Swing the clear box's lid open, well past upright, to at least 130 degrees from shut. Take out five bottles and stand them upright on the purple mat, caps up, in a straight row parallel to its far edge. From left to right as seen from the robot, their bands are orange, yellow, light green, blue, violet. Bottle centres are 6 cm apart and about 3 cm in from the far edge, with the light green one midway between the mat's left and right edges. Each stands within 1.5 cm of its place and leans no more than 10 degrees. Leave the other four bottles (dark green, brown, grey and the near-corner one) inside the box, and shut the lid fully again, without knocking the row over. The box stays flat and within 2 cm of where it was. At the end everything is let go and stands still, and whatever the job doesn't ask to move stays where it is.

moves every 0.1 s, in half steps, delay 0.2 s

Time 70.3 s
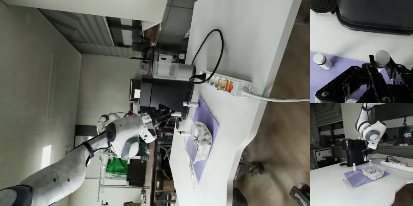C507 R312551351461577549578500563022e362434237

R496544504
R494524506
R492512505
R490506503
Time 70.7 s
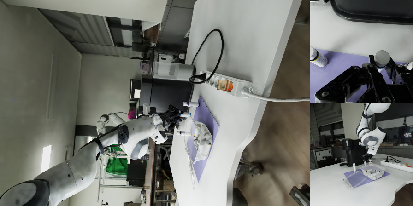C507 R312559351461577550579500561022e360440240

R490506503
R490506501
R492508501
R494508502
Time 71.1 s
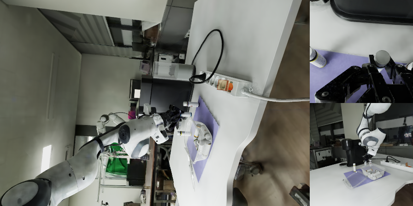C507 R312559351461577550579500562022e360441241

R496506502
R498504502
hold
hold
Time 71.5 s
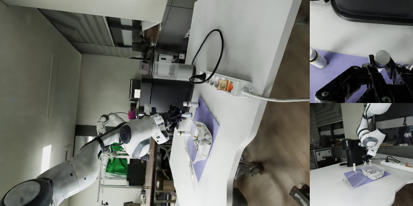C507 R311560352461577550579500562022e360442241

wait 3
R498506498
R498512498
R500520498
R500524500
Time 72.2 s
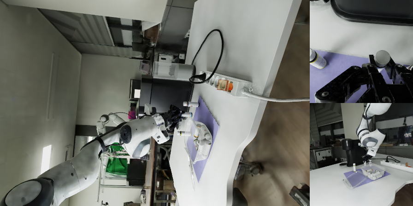C507 R311561352461577550579500562022e360442241

R500522502
R500518504
R498510504
R500504504
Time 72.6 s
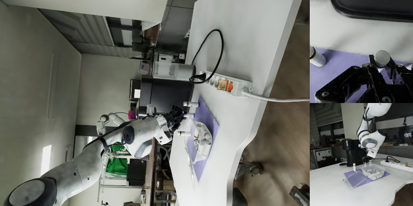C507 R311564351461577550579500562022e359444242

R500500504500500500523
R500500502500500500523
R500500502500500500523
R502502502500500500515
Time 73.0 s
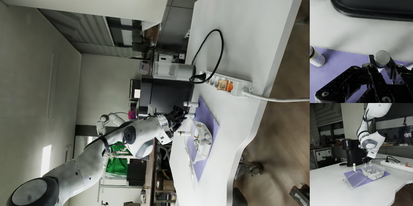C507 R311564351461577550578499562030e359445242

R502502500500500500506
hold
hold
hold
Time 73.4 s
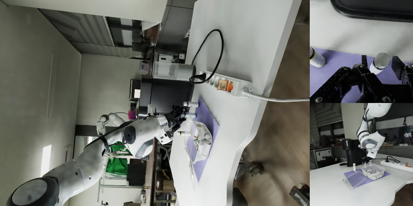C507 R311565351461577550579499562046e359445242

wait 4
R505482490
R511466481
R520434471
R527404458
R527408454495492488500
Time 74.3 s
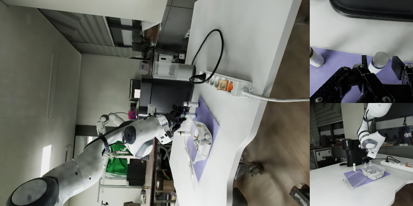C507 R312563352461577551579499562046e360443241

R523424453492486475500
R517454449488478465487
R514478447486482465487
R512492437483476455490
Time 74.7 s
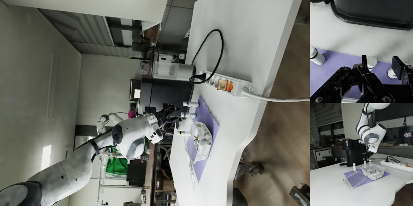C507 R315551351465579550574491567043e360435236

R517500425482466445500
R528500418481456433500
R534508408485450429500
R541516405489446427500
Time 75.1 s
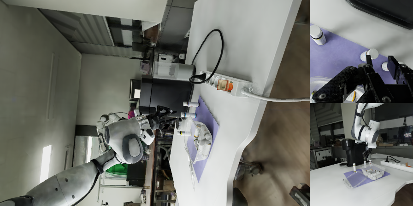C507 R315550346480589542555475580032e353433227

R545528401495440429500
R547536401501436430500
R546542407509432432500
R546544417518428435500
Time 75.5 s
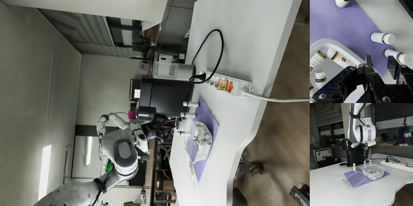C507 R317552334500592538516462591032e344432216

R540540437526432444500
R537538450530436448500
R532538468527450458500
R527538484524460466500
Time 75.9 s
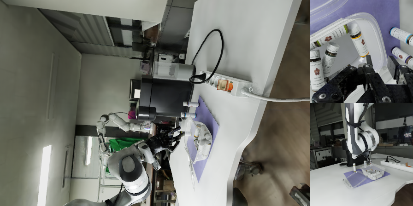C507 R319557325510586549477454586032e338435206

R520548495516474477500
R516560503507486486500
R516546505503492492500
R508530505
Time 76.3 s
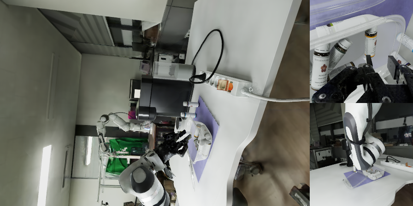C507 R322564322513577562453449572032e331444200

R504518500
R500510498
R502508496494500502500
R502508496494502502500
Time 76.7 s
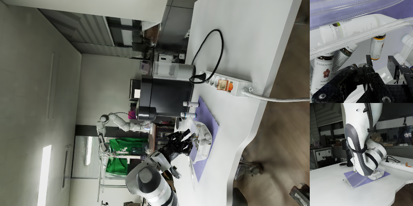C507 R322566323513576564450449570032e329449200

R502508494494502502500
R502506494
R501504492
R499500492
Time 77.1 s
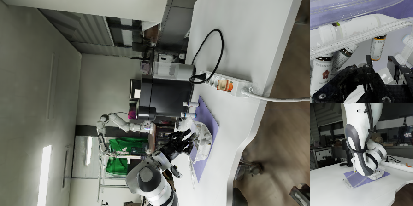C507 R323568324513576563450450571032e329449201

R499498492
R501498492
R502500494
R506502494
